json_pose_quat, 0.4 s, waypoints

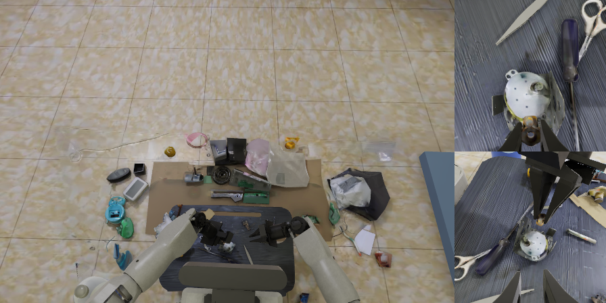R 417 -75 138, -13 86 -50, 98 18 5, 17. L 417 53 69, -19 -47 -86, -93 37 0, 14. Camera 60 -2 1487, 49 3 -87, 4 -100 -1
{"right": {"position": [0.417, -0.075, 0.138], "rotation": [0.370, -0.543, -0.674, -0.337], "gripper": 0.017}, "left": {"position": [0.417, 0.053, 0.069], "rotation": [0.218, 0.542, -0.798, 0.149], "gripper": 0.014}}

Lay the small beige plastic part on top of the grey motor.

{"right": {"position": [0.419, -0.077, 0.138], "rotation": [0.372, -0.544, -0.675, -0.332]}, "left": {"position": [0.418, 0.045, 0.060], "rotation": [0.218, 0.542, -0.797, 0.154], "gripper": 0.000}}
